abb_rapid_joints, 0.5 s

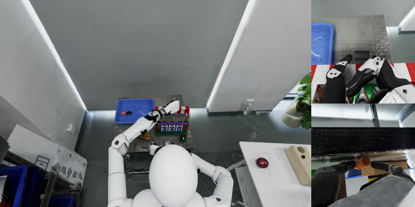R joints -43 -26 59 -105 113 -20 -3, 427 68 10, 74 31 -59, -28 95 14, 25, tips -5 112 211, -5 155 204, -15 117 145, -33 120 143, -51 125 142. L joints -91 11 -77 -60 -80 -16 1, 663 -76 204, 59 -4 -80, -3 -100 3, 42, tips 86 94 178, 88 165 183, 74 120 126, 90 121 117, 107 125 111. Camera -59 52 1117, 62 -1 -78, -1 -100 0
T_ROB_R: MoveAbsJ [-43.1,-26.2,59.5,-104.8,112.9,-20.3,-3.3], vmax, fine, tool0;
T_ROB_R: g_MoveTo 25.4;
T_ROB_R: Set_thumb [-4.8,112.5,211.3];
T_ROB_R: Set_index [-5.0,155.5,203.7];
T_ROB_R: Set_middle [-15.4,116.6,145.2];
T_ROB_R: Set_ring [-33.1,120.2,143.4];
T_ROB_R: Set_little [-50.7,124.5,142.3];
T_ROB_L: MoveAbsJ [-91.0,10.9,-77.4,-59.5,-80.0,-15.8,1.0], vmax, fine, tool0;
T_ROB_L: g_MoveTo 42.4;
T_ROB_L: Set_thumb [86.3,94.0,177.5];
T_ROB_L: Set_index [88.4,165.4,183.0];
T_ROB_L: Set_middle [74.3,120.1,126.2];
T_ROB_L: Set_ring [89.8,120.7,117.3];
T_ROB_L: Set_little [107.3,124.7,110.8];

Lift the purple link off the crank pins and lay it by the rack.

T_ROB_R: MoveAbsJ [-44.7,-26.3,57.3,-108.8,109.4,-23.2,0.3], vmax, fine, tool0;
T_ROB_R: g_MoveTo 47.2;
T_ROB_R: Set_thumb [-4.9,104.3,213.9];
T_ROB_R: Set_index [-4.7,161.4,205.3];
T_ROB_L: MoveAbsJ [-90.8,13.8,-76.7,-67.8,-78.9,-15.5,-3.9], vmax, fine, tool0;
T_ROB_L: g_MoveTo 48.3;
T_ROB_L: Set_thumb [86.3,94.7,177.5];
T_ROB_L: Set_index [88.3,164.8,182.9];
